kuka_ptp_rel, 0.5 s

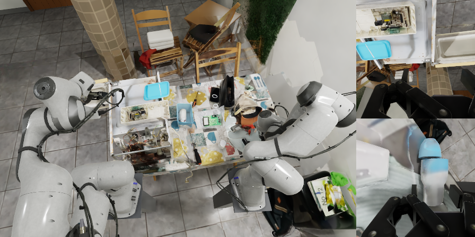R joints -49 47 9 -134 -93 152 -15, 266 -589 27, -25 -27 -93, -88 46 10, 60. L joints 4 -63 8 -160 2 127 6, 352 407 593, 49 -2 -87, -1 100 -3, 88. Camera -174 32 1330, 47 -1 -88, -5 -100 -2

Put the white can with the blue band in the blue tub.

R: PTP_REL {A1 0.40, A2 -0.01, A3 -0.46, A4 0.08, A5 0.12, A6 0.44, A7 0.10}
R: GRIP(6.6)
L: GRIP(88.8)
